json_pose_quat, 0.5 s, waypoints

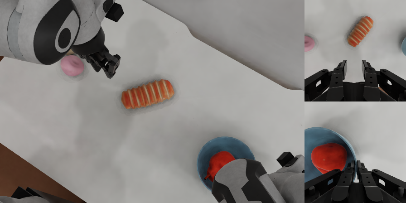R 366 -166 83, 5 22 -97, -25 -94 -23, 5. L 392 263 237, -1 -21 -98, 0 -98 21, 30. Camera 162 -17 1010, 27 17 -95, 54 -84 0
{"right": {"position": [0.366, -0.166, 0.083], "rotation": [0.113, -0.985, 0.130, -0.012], "gripper": 0.005}, "left": {"position": [0.392, 0.263, 0.237], "rotation": [0.108, 0.994, -0.002, -0.004], "gripper": 0.030}}

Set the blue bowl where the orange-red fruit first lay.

{"right": {"position": [0.372, -0.165, 0.067], "rotation": [0.109, -0.985, 0.131, -0.012], "gripper": 0.031}, "left": {"rotation": [0.109, 0.994, 0.000, -0.003], "gripper": 0.031}}
